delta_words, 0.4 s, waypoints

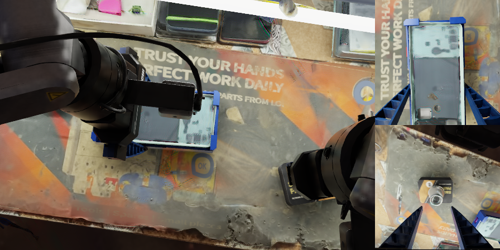R 175 699 80, -1 100 6, -99 0 -17, 52. L -64 763 163, 34 94 -3, -9 0 -100, 88. Camera 789, 0 98 19, 100 0 0

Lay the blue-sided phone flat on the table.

R up 1 tipaway 0 close 1 L left 1 down 14 away 1 tipaway 0 close 10
